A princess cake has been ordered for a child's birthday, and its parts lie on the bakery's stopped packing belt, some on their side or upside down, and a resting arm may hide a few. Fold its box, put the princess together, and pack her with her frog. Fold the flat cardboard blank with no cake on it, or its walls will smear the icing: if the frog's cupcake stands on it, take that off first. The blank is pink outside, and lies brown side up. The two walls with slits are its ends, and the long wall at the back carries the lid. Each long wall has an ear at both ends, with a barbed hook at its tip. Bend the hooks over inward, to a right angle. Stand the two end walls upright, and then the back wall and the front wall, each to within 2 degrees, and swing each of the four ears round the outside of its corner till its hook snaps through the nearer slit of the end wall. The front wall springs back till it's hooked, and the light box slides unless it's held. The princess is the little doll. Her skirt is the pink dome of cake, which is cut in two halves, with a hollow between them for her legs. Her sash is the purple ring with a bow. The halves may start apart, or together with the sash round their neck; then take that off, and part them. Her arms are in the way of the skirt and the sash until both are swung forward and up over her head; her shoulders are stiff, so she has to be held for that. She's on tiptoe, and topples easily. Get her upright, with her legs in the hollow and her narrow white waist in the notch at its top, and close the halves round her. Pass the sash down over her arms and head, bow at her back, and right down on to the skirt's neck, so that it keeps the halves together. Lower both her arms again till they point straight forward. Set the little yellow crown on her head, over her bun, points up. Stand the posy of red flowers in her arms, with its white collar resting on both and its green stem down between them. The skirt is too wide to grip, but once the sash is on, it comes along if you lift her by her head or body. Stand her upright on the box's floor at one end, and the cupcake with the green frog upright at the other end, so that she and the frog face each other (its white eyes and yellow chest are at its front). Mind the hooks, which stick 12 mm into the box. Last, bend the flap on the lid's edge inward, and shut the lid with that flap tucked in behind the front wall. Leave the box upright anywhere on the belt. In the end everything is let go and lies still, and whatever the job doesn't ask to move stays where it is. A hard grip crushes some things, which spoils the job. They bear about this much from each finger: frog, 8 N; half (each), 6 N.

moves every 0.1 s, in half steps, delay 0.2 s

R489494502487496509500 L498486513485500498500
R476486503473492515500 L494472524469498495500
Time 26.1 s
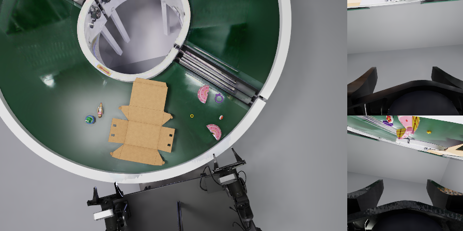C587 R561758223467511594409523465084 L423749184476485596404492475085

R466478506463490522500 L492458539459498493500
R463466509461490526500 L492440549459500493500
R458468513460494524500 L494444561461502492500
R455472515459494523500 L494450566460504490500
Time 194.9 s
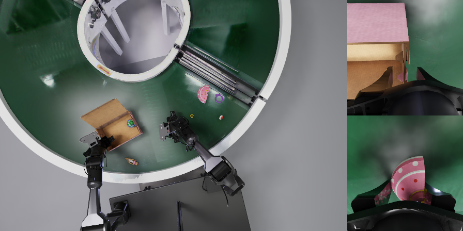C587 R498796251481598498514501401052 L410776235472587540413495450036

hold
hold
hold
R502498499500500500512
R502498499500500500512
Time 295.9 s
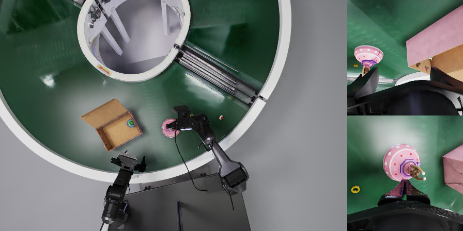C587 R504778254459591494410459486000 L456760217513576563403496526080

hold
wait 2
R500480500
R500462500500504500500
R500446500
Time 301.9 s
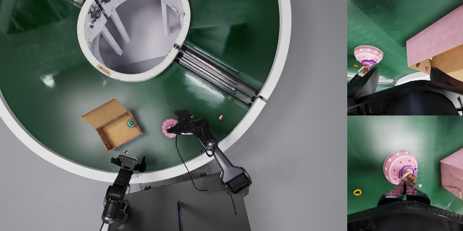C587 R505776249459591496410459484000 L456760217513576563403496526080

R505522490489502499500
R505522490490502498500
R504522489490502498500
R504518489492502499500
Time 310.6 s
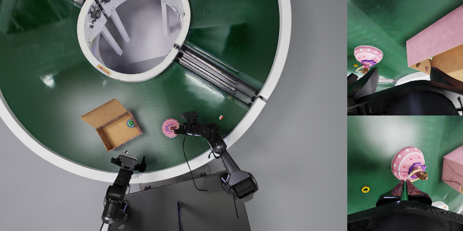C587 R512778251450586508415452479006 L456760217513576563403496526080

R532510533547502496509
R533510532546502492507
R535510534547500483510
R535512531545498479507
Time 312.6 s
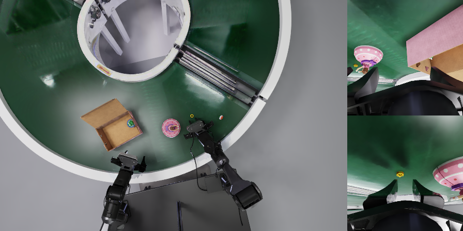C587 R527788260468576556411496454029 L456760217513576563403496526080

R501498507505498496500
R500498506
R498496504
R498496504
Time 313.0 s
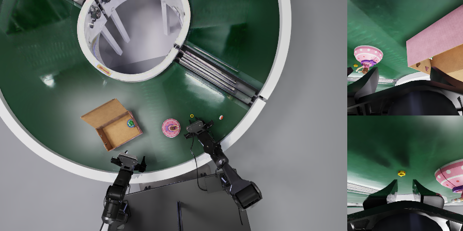C587 R528788260469576557412500453029 L456760217513576563403496526080

R500496503
R500498503
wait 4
R494502521
R490502538
R491504545
R495502531
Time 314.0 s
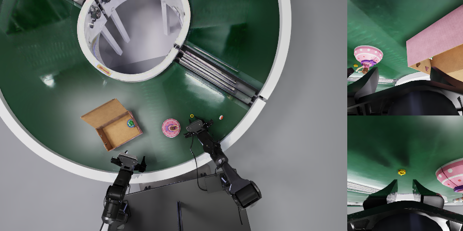C587 R527788263469575558412500453029 L456760217513576563403496526080

R496512511
R496518501497500497500
R497514497
R496506498
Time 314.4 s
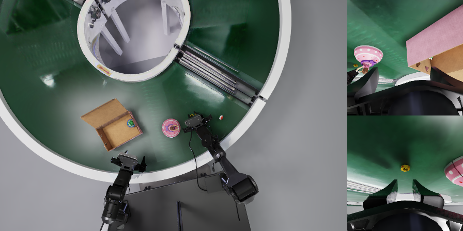C587 R526789268470576558411501454029 L456760217513576563403496526080

hold
R497496500
R497496500
R497494500
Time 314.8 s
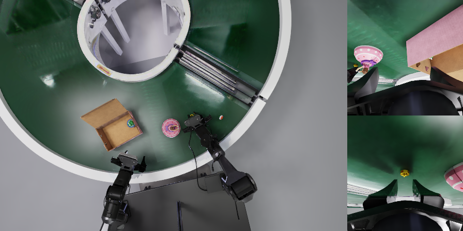C587 R526791267471577557412502453029 L456760217513576563403496526080

R499494498
R500496500
R500496500
R500496500
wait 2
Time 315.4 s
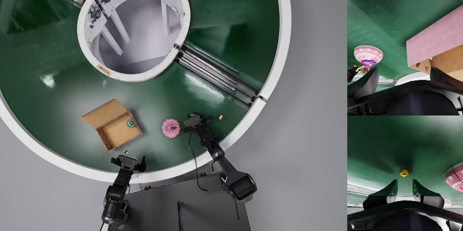C587 R526791267471577557412502453029 L456760217513576563403496526080

hold
R500500500501502502500
R502502499501504502500
R502504499501506502500
R503508497501506502500
R505512496501506502500
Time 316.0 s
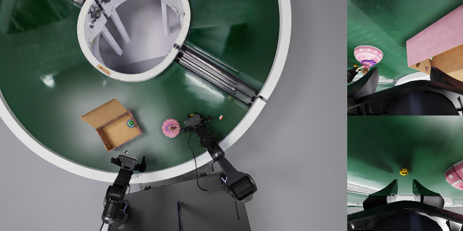C587 R525790268471576559411501455029 L456760217513576563403496526080

R506514495500506500500
R507518496
R506520498
R506522498
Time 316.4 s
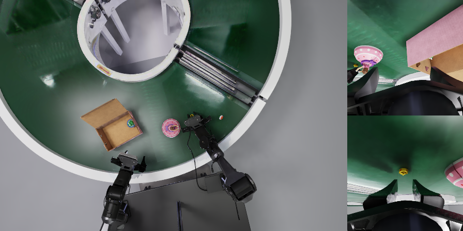C587 R525790268472575560409500458029 L456760217513576563403496526080

R506526498
R506526498
R506526498
R506520498
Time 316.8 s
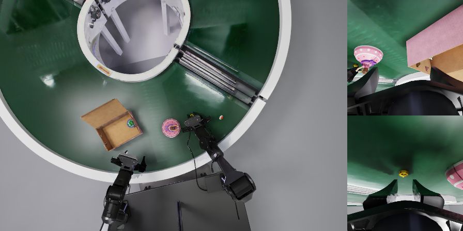C587 R525792268472575560409500459029 L456760217513576563403496526080

R506516498
R504514499
R506514500
R506512500
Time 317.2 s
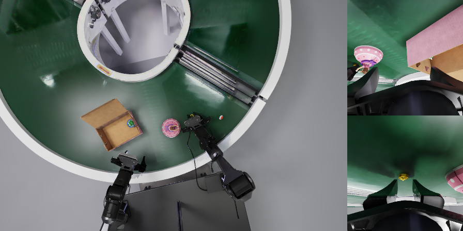C587 R525793267472575560409500459029 L456760217513576563403496526080

R506510500
R504506499
hold
hold
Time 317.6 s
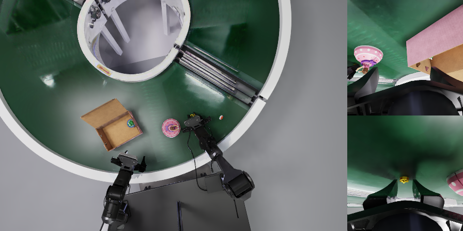C587 R526794267473575560409501459029 L456760217513576563403496526080

hold
hold
R500500500501500502495
R500500500501500502495
R500500500501500502495
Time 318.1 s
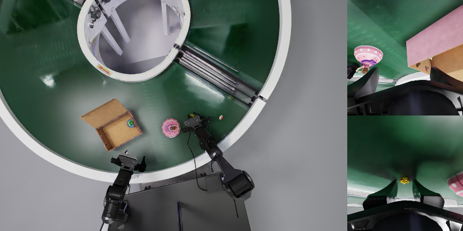C587 R526795267474575560409501459028 L456760217513576563403496526080

R501500502500500500495
R501500502500500500495
R501500502500500500495
R501500502498502501495
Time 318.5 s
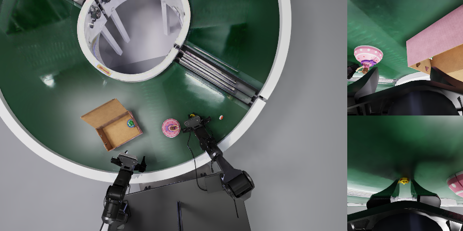C587 R526795267473575560409501458021 L456760217513576563403496526080

R501500502498500501495
R501500502500500500495
R500500500500500500495
R500500500500500500495
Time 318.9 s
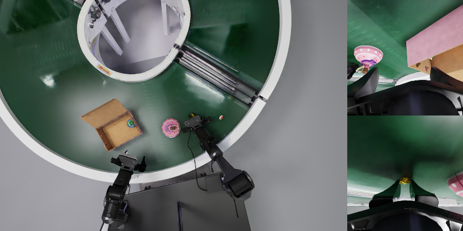C587 R526795267473575560409501459017 L456760217513576563403496526080

R500500500500500500507
hold
hold
hold
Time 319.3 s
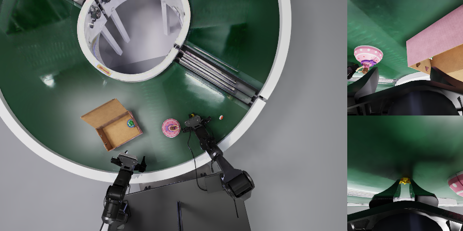C587 R526795267473575560409501459016 L456760217513576563403496526080

R502478509505502503500
R504458517514506507500
R509422529526508512500
R513390539536510517500
R520368541544512520500
R523356538547512523500
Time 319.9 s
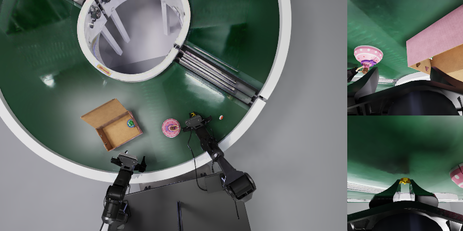C587 R527789270472570566408500461016 L456760217513576563403496526080

R523350530549512523500
R524346524551510525500
R527342516551510525500
R529340509551508525500
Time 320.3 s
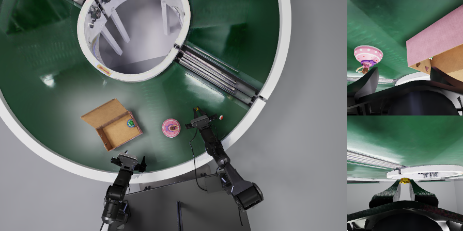C587 R530769275470551581406497467016 L456760217513576563403496526080

R530338498554508525500
R530340492554506525500
R531340481554504525500
R533340474554504525500
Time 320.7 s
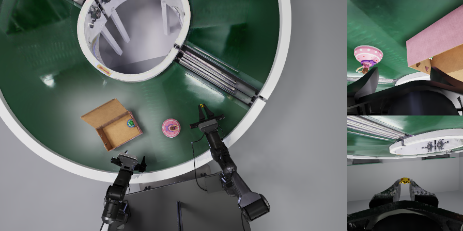C587 R534747277470526592405492471016 L456760217513576563403496526080

R534342463554502525500
R534344454554502525500
R534350444554500525500
R534354436554498525500
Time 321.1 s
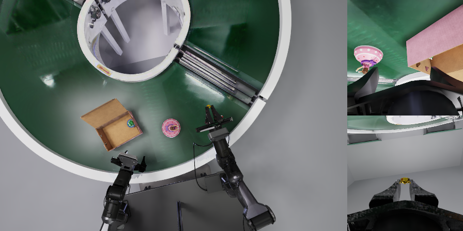C587 R540724273470499596405487471016 L456760217513576563403496526080

R535360427554496522500
R532366421554494522500
R530374413552492521500
R529382406551492519500
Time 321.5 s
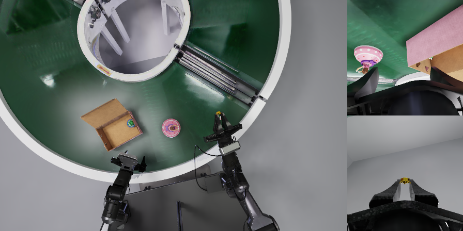C587 R546702264472470591408482466016 L456760217513576563403496526080

R528392398550490518500
R526402395549490516500
R524412391547488515500
R522422391546488513500
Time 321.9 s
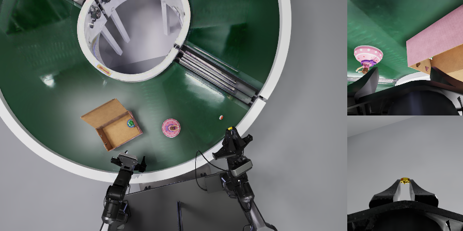C587 R551682248475443578411482458017 L456760217513576563403496526080

R512454431529490509500
R500484473513494502500
R494506508
R488516523495500497500
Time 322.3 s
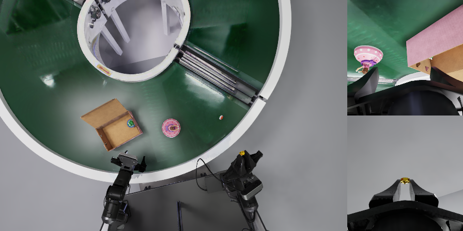C587 R556668229477423559415486449017 L456760217513576563403496526080

R488518526493500498500
R488518526492500497500
R490516525492500497500
R491514521493500498500
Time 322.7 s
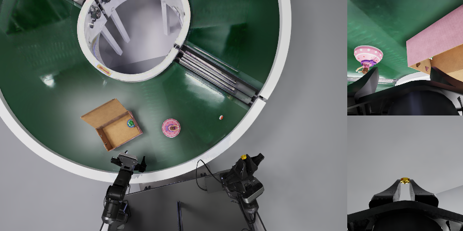C587 R557667228477422558415487448017 L456760217513576563403496526080

R495510515
R497506508
hold
hold
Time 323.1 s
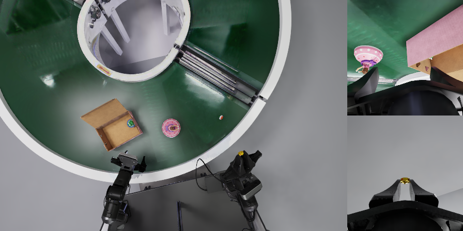C587 R555669231475424560415487448017 L456760217513576563403496526080

hold
hold
hold
R484512522490498495500
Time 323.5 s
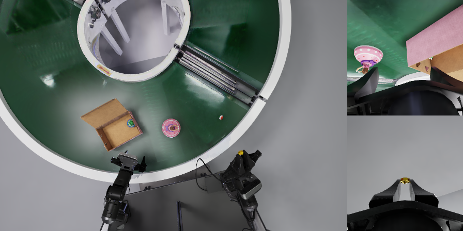C587 R555669231476424560415487449017 L456760217513576563403496526080

R467524545481496490500
R461530555475496487500
R455532558474494485500
R454532554474494485500
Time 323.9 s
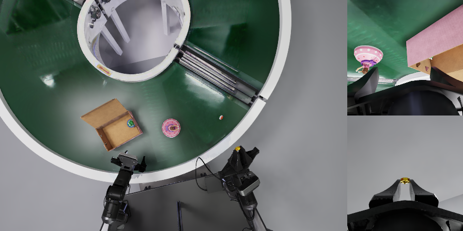C587 R552673236473429565415486449017 L456760217513576563403496526080

R457526545478494487500
R455528542478494484500
R452528539478494484500
R458522531483494486500
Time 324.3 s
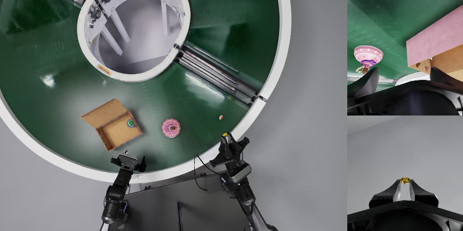C587 R544682247464446576416483449017 L456760217513576563403496526080

R457522527484494485500
R454524524484494485500
R458518518488494486500
R458520516488494486500
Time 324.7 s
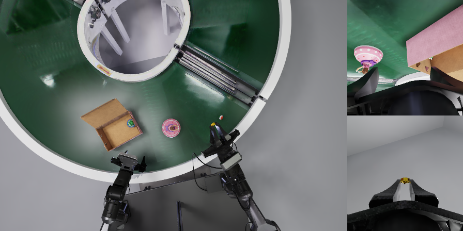C587 R536692255457465583415483449017 L456760217513576563403496526080

R458520516487492488500
R462514512488492489500
R461516510488492489500
R458516507488492486500
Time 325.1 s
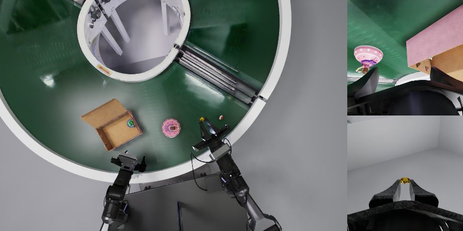C587 R528704260450484585416486448017 L456760217513576563403496526080

R462508502492492488500
R462512499492492488500
R459514499491490487500
R465506499494492490500
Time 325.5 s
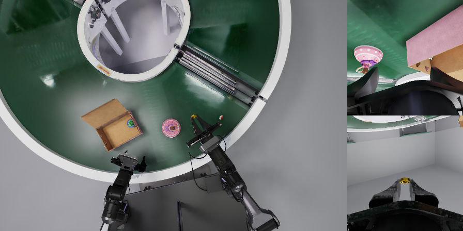C587 R520715262446504584416487447017 L456760217513576563403496526080

R465508496492492488500
R462512493492490488500
R467504492494490490500
R468506491494490490500
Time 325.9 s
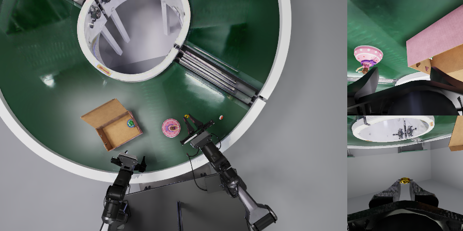C587 R514727263444522580418490444017 L456760217513576563403496526080

R465510488492490488500
R468502488495490491500
R468506485492490488500
R469510482491488487500
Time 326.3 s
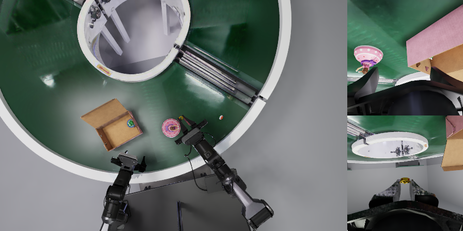C587 R508738261444539573419493441017 L456760217513576563403496526080

R473500484495488488500
R472506480494488490500
R472512477491488487500
R477500483495492491500
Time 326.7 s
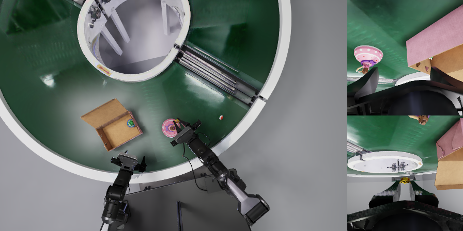C587 R504749258446555563423496437017 L456760217513576563403496526080

R480502480494492490500
R480504477494490487500
R480506475494490487500
R483506475494490487500
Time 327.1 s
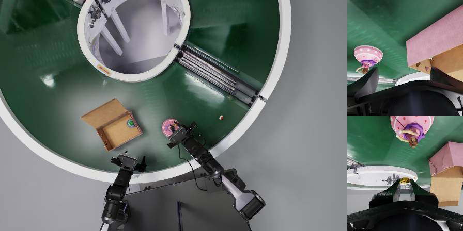C587 R500758254450568553426498433017 L456760217513576563403496526080

R490500485499492493500
R492498494504494499500
R494482502510498505500
R495482504509498508500
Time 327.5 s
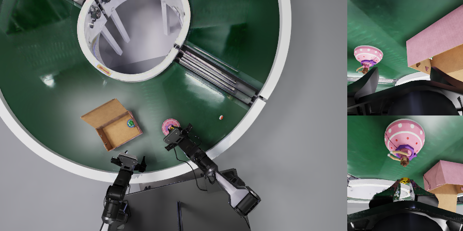C587 R498767249455578544429499429017 L456760217513576563403496526080

R495482507511500509500
R495482507512500511500
R495474507512500511500
R495470507512500511500
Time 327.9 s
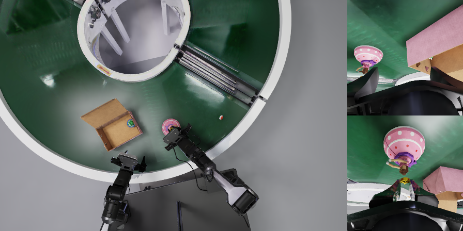C587 R498772249457579543430500429017 L456760217513576563403496526080

R495470507512500511500
R495470507512500511500
R497476505511500509500
R498480504509500508500
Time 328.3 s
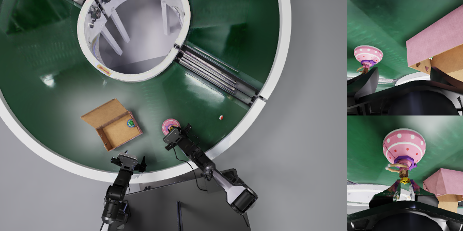C587 R498774249456578544430500429017 L456760217513576563403496526080

R498484504508500506500
R501484502507500505500
R503482500507500505500
R504482499504500505500
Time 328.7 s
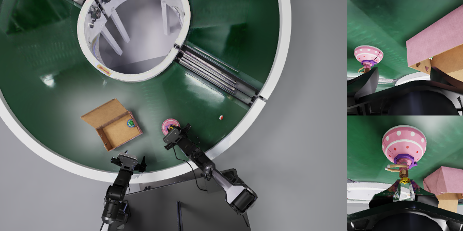C587 R497774250454576545430500429017 L456760217513576563403496526080

R506482498
R506482498
R507484499
R507484499
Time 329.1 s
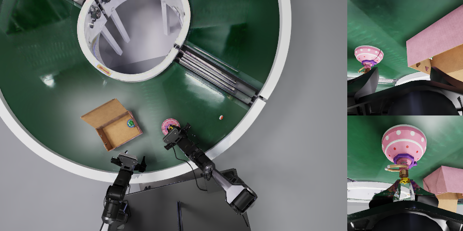C587 R497774250453576546430500428017 L456760217513576563403496526080

R506484500
R501486502
R500486503
R498488504
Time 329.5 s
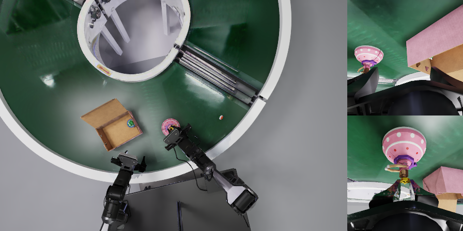C587 R498774249453576546430500428017 L456760217513576563403496526080

R498488504
R497488505
R495490504
R497492503
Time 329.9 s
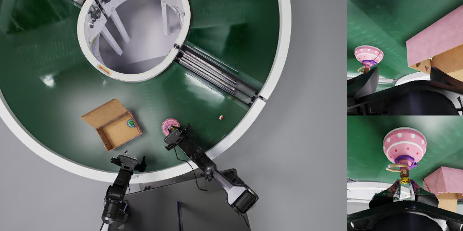C587 R498773249454576546430500429017 L456760217513576563403496526080

R496492501
R496494501
R497494503
R497496503
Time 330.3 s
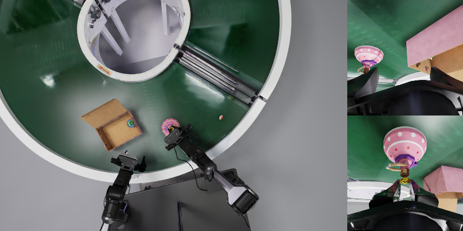C587 R498773249453575546430500429017 L456760217513576563403496526080

R497498503
R498498501
hold
hold
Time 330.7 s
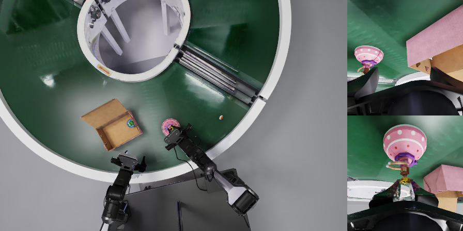C587 R498772250453575546430500429017 L456760217513576563403496526080

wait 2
R500504500
R500506500
R500508500
R500510500
R500512500
R500514500
R500516500
R502520499
R502520499
R502520499
R502520499
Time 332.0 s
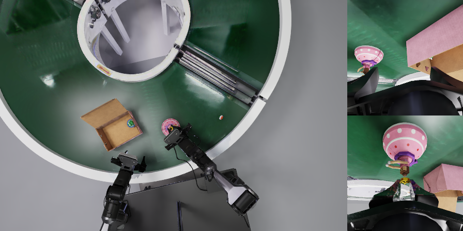C587 R497772250452574547430500429017 L456760217513576563403496526080

R502520499
R502520499
R502516499
R502516499
